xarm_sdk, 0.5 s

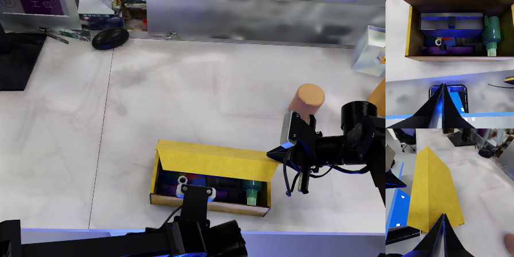R 358 -203 170, 17 77 -61, 98 -22 0, 0. L 214 -40 93, 53 -2 -85, -4 -100 0, 0. Camera -4 -1 857, 51 -3 -86, 6 -100 7
right.set_servo_cartesian([357.6, -202.9, 169.6, 179.8, -52.1, 77.7])
right.set_gripper_position(0)
left.set_servo_cartesian([214.1, -39.8, 93.3, -179.9, -31.9, -2.6])
left.set_gripper_position(0)

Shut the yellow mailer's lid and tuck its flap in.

right.set_servo_cartesian([312.9, -192.5, 121.9, 179.9, -40.0, 82.8])
left.set_servo_cartesian([214.1, -39.9, 93.0, -180.0, -31.9, -2.5])
